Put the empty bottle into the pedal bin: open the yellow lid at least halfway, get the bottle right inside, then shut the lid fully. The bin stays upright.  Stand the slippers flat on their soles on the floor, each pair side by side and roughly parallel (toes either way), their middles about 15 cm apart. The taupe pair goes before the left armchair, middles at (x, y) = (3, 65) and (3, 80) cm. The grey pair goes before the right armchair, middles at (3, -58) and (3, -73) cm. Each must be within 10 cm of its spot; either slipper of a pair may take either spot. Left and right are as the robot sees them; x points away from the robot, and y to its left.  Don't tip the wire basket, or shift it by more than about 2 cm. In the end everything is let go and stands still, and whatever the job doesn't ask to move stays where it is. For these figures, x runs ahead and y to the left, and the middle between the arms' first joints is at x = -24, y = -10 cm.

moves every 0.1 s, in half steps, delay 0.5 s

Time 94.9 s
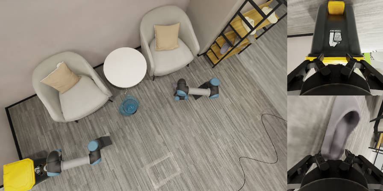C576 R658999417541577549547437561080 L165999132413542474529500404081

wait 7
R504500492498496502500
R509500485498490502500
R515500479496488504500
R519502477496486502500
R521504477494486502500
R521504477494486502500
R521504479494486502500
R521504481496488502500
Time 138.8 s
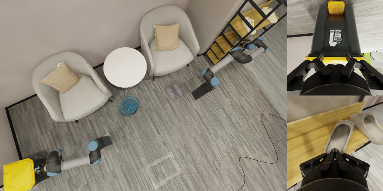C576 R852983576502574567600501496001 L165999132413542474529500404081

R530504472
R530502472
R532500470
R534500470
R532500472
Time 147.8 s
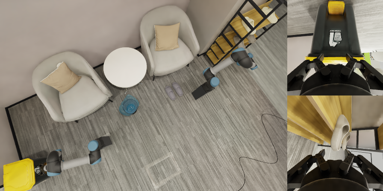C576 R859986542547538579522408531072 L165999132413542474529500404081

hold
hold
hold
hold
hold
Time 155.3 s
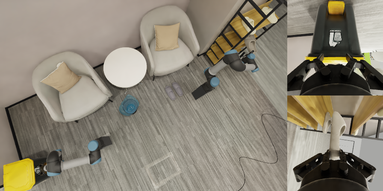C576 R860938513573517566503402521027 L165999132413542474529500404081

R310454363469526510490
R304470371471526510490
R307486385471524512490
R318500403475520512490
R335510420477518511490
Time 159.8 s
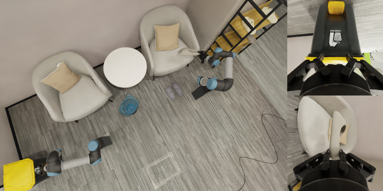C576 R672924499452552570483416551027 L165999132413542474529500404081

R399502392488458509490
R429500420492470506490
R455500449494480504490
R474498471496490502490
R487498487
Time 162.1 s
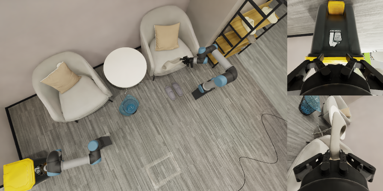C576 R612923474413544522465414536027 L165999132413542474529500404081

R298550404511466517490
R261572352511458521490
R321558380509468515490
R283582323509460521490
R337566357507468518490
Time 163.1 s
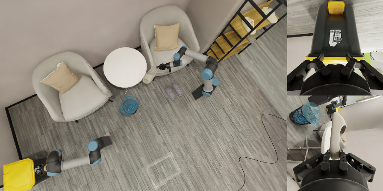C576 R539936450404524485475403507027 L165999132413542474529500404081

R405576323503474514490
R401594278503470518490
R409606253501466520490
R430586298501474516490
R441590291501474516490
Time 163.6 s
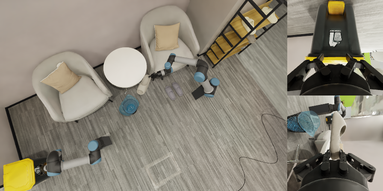C576 R515948422406515468484401500027 L165999132413542474529500404081

R457580314499476514490
R469566348499482510490
R482548393498486508490
R490530436500492504490
R494518466
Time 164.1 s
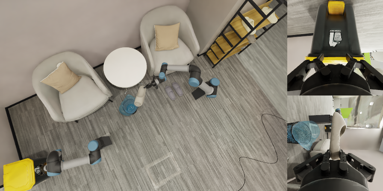C576 R500962389411507454494400497027 L165999132413542474529500404081

R497510484
R498506494
R500504498
hold
hold
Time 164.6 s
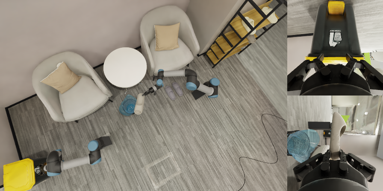C576 R496970369416503446499400497027 L165999132413542474529500404081

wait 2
L499500518502504494500
L502502570511514485500
L515504647522528471500
L544506738535542454500
L545504710532538460500
L590504771541546445500
L580502706532534458500
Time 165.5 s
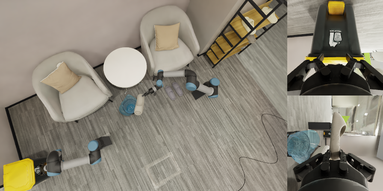C576 R496971367416502446499400496027 L165999133413542474528501404081

L640500762543542441500
L618498701531532454500
L691496753542540435500
L658494693531530450500
L734488732540536431500
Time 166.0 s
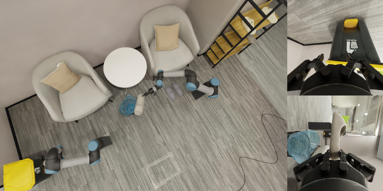C576 R496972367416503446499400496027 L171999162421561498512511401081

L689488673531526448500
L758482697536530432500
L705484644527522448500
L760478655528524436500
L701482610521518451500
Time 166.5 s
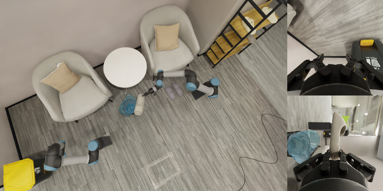C576 R496972367416503446499400496027 L192999196443578524499529404081

L735476610523518445500
L734474596521516445500
L705476578517514451500
L651482553512510463500
L594488530507506478500
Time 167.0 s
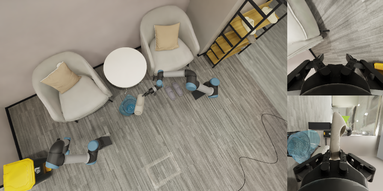C576 R496972367416503446499400496027 L225999223474586544497545411081

L551492515503504488500
L525496509
L512496503
L506498502
hold
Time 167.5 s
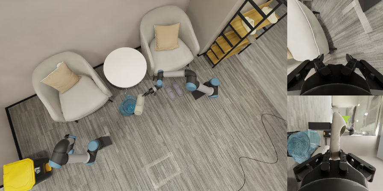C576 R496972367416503446499400497027 L256999236500584554503554416081

hold
hold
hold
L500500508
L506498528500506498500
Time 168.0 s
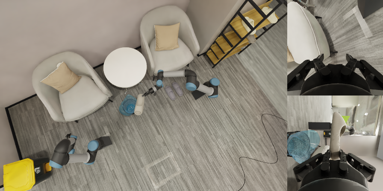C576 R496972367416503446499400497027 L261999237504584554504554416081

L515494557500514494500
L530490594501522490500
L548484631501532486500
L570478666501542482500
L598472693499550478500
L627468711496558474500
L659462719494564470500
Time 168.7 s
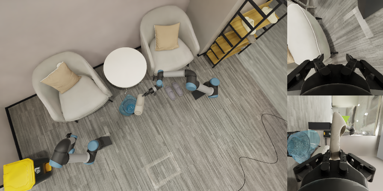C576 R496972367416503446499400497027 L262999241506584554502554416081

L632470668495550478500
L658466665491554477500
L684462659489556477500
L722454661484564475500
L682462623487550481500
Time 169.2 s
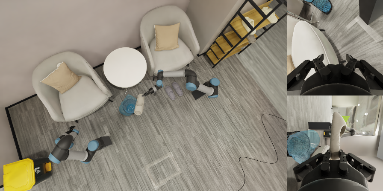C576 R496971367416503446499400496027 L273999266527582551489555417081

L705458612485554481500
L722454595481556481500
L747450581479562481500
L700458558481548485500
L707456542481550487500
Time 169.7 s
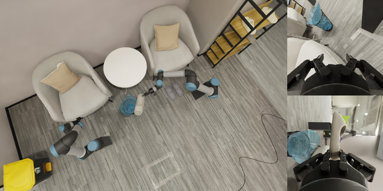C576 R496971367416503446499400496027 L299999292551579535471553420081

L706456524479548489500
L711454509479550489500
L704454498479548491500
L684458487482544493500
L651464483484536495500
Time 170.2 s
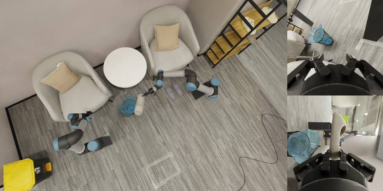C576 R496971367416503446499400496027 L332996306565575510454550427081

L609474485488526497500
L570482490492516498500
L540490496496510500500
L520494499
L510496501
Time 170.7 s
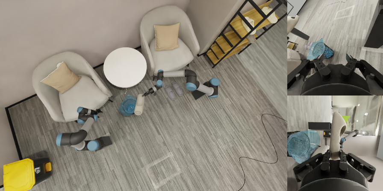C576 R496971367416503446499400496027 L362990307568572486439545435081

L504498502
L502498504
hold
hold
hold
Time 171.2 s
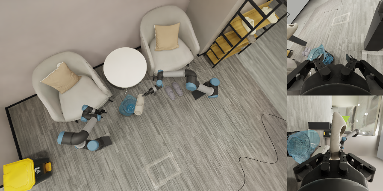C576 R496971367416503446499400496027 L373987305567570476433543439081

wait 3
L502500506
L516494525502504502500
L537486554502510504500
L567474586504518506500
L603462618508526508500
L641450644511534509500
L680440660513540509500
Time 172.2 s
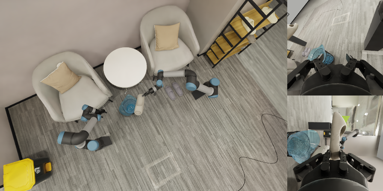C576 R496971367416503446499400496027 L374987306567570476433543439081

L650452623510534507500
L680444624512536507500
L711436618515540509500
L676448590510532507500
L713438585512536507500
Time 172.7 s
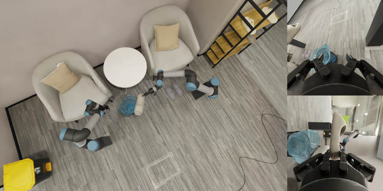C576 R496971367416503446499400496027 L385982320562573472426543448081

L743430574514540507500
L700444554512532505500
L729434542514536505500
L748430523516538505500
L699444512512530503500
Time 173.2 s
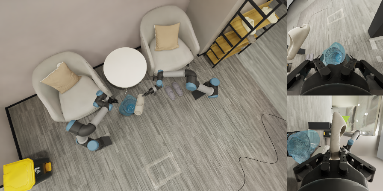C576 R496971367416503446499400496027 L412973339553578466416542467081

L718440497512532503500
L721440481514532503500
L726438466514532503500
L714440457514532503500
L684450453512528501500
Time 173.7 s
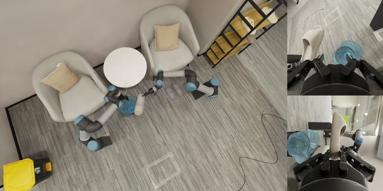C576 R496971367416503446499400496027 L446962348544582463410542486081

L636464460508520502500
L588480471504514502500
L551490481502508502500
L525498490
L512502495
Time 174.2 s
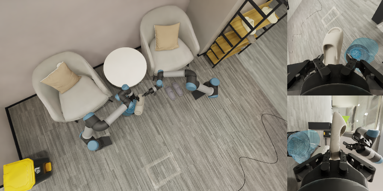C576 R496971367416503446499400496027 L479952345536585463409541504081

L506504498
L504506498
L502506500
L500506500
hold
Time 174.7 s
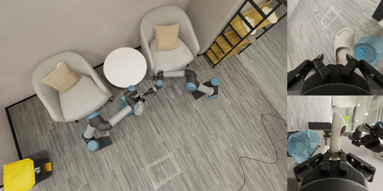C576 R496971367416503446499400496027 L492948341533587463409540512081

hold
hold
hold
L504510496500498500481
L508522492500498500481
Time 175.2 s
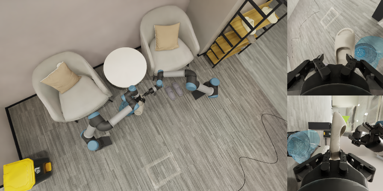C576 R496971367416503446499400496027 L493949341533587463409540512081

L508524492500498500481
L511530487500498500464
L511534487500498500478
L511534487500498500482
L511534485500498500472
L511534485500498500486
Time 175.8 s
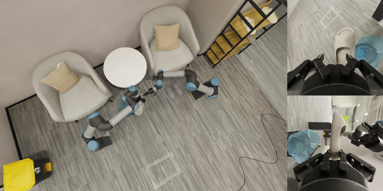C576 R496971367416503446499400496027 L493950341533587463409540512073

L511532485500498500489
L511530487500498500490
L509524489
L508522492
L508520492
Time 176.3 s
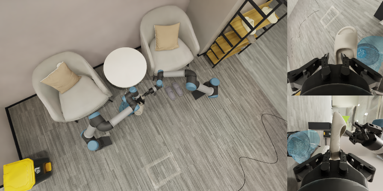C576 R496971367416503446499400496027 L495955339533587463409540511043

L508520492
L508518492
L506518492
L506516492
L506514494
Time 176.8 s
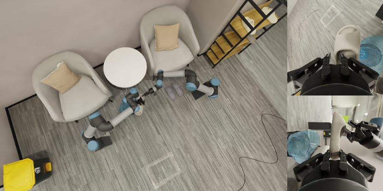C576 R496971367416503446499400496027 L496959337534587464409540511033

L504514494
L504512494
L504512494
L504512494
L504510496
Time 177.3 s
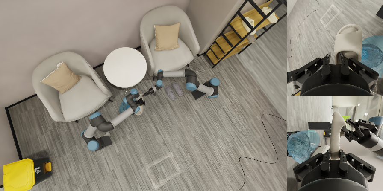C576 R496971367416503446499400496027 L497961336534587464409540511033

L504510496
L504510496
L504508496
L504508496
L504508496
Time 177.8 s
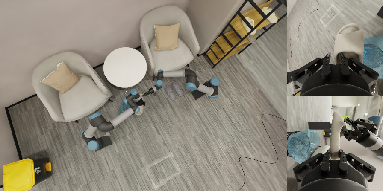C576 R496971367416503446499400496027 L498963336534587464409540511033

L502510496
L502510496
L502510496
L502508496
L502506496500500500467
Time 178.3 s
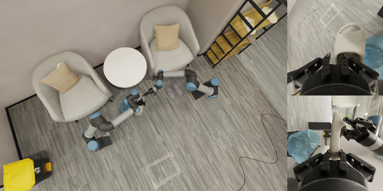C576 R496971367416503446499400496027 L498964335534587464409540511033

L502504496500500500467
L502504498500500500467
hold
L500500498500500500482
L500500500500500500488
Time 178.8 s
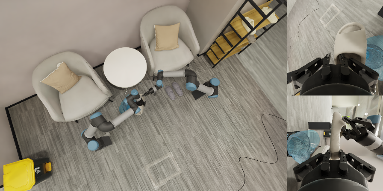C576 R496971367416503446499400496027 L498965335534587464409540511033

L500500500500500500488
L500500500500500500489
hold
hold
hold
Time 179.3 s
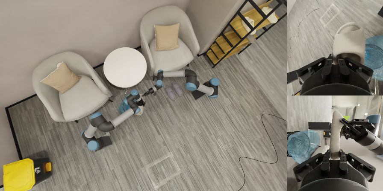C576 R496971367416503446499400496027 L499965335534587464409540511011

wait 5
R500500500500500500540
R500500500500500500540
R500500500500500500540
R500500500500500500540
R500500500500500500540
R500500500500500500530
R500500500500500500515
R500500500500500500505
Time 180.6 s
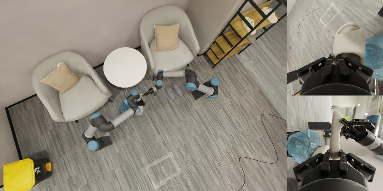C576 R496971367416503446499400496027 L499965335534587464409540511011

R500500500500500500505
hold
hold
hold
hold
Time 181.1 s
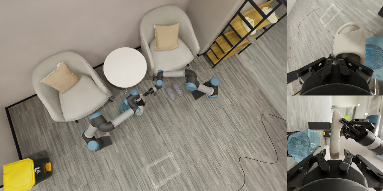C576 R496971367416503446499400497068 L499966335534587464409540511011

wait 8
R503502514500502498500
R517508557499510490500
R539516622501520480500
R576526694500532466500
R622536759499542452500
R609530718499536458500
R655536747497544450500
R623528681498532462500
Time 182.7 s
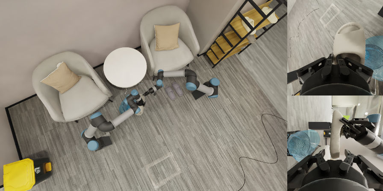C576 R496972370415504447498400497072 L499966335534587464409540511011

R679536710495540452500
R644528656496530462500
R707536684491540450500
R666528636492532462500
R729536653489540451500
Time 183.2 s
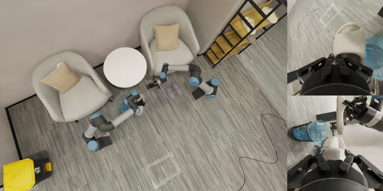C576 R511976402410522463477403499072 L499966335534587464409540511011

R683526611490530463500
R743534616485538451500
R689524581488528463500
R743530576483536453500
R776530558479538449500
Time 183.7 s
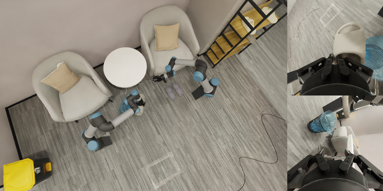C576 R536981429411541479457410508072 L499966335534587464409540511011

R729526540481532457500
R742524522479532455500
R730522500478530459500
R714518487478528463500
R671514482482522469500
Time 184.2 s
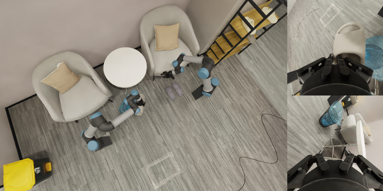C576 R568985445420559491441423523072 L499966335534587464409540511011

R617510483487516479500
R569506486493508486500
R538504492496504492500
R518502495
R510502495
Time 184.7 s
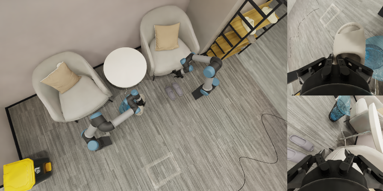C576 R603989449434575496431441541072 L499966335534587464409540511011

R506502498
R504502498
hold
hold
hold
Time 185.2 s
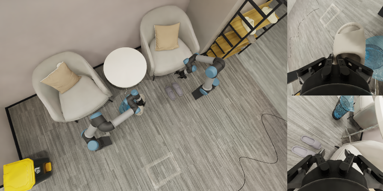C576 R614989447439579496429448547072 L499966335534587464409540511011

hold
L500506494498502500490
L497524480496508496490
L492554458494516494490
L482590429489526489490
L470624398485536483490
L454652365481546477490
L436672334478552471490
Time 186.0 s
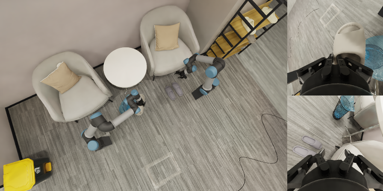C576 R615990447440580496429448547072 L499966334534587464409540511011

L444638361482542475490
L426642340480544471490
L405642319478546465490
L421612350482536471490
L397616326478540465490
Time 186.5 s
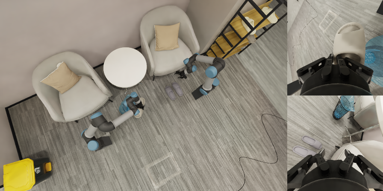C576 R615990447440580496429448547072 L496979323534582454415547521011

L374610303476540459490
L394584340480532467490
L371578317480534459490
L354564304477532455490
L378546341482526463490
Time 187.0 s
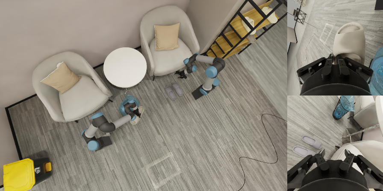C576 R615990447440580496429448547072 L485999300534571438430563534011

L361534326479526457490
L349518323479522455490
L337502313479522451490
L331486314481518449490
L340472329483514453490
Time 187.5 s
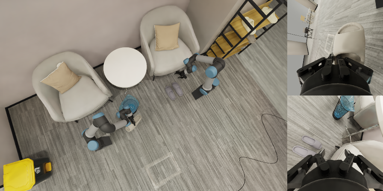C576 R615989447440580496429448547072 L467999274534557425451579537011

L357464352485510457490
L383464381488508465490
L413468413490504475490
L443478445493502484490
L466486468496502492490
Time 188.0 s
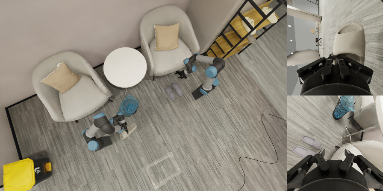C576 R615990447440580496429448547072 L445999247536540416477591533011

L481494481
L489498489
L494498492
L496498494
L498500496
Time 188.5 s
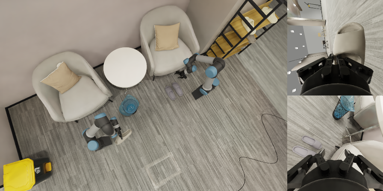C576 R615990447440580496429448547072 L429999231539528413494596528010

hold
hold
hold
L498504506500498502490
L493518524502492504490
